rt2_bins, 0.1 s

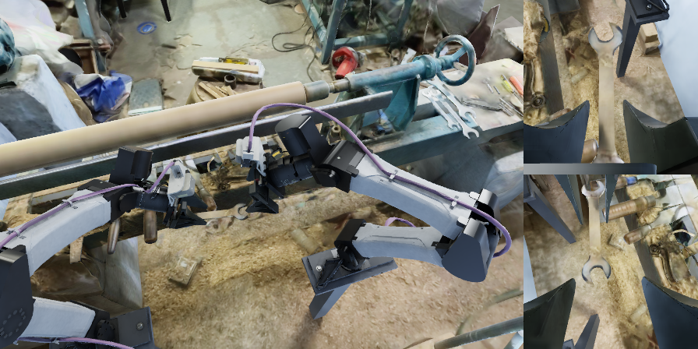R 168 -96 188, 25 81 -53, 95 -30 0, 80. L 180 20 132, -25 -88 -41, -97 26 2, 40. Camera -208 -9 854, 52 -16 -84, -30 -95 0

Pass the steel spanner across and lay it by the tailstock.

0 128 128 128 128 127 127 21 128 124 127 128 128 127 255
